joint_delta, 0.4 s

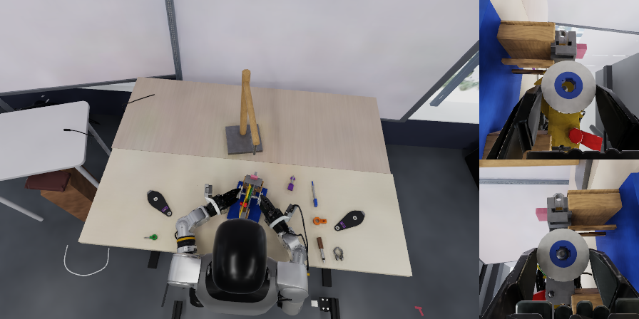R joints 9 -7 -8 -17 102 42 -4, 279 -70 84, 81 59 -2, -3 1 -100, 50. L joints -11 2 17 2 -103 67 12, 296 18 89, 59 -80 -1, 3 2 100, 49. Camera -91 8 1041, 49 1 -87, 7 -100 2

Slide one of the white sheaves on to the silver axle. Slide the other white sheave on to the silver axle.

R490530478502481532491489 L501491509492518511503489
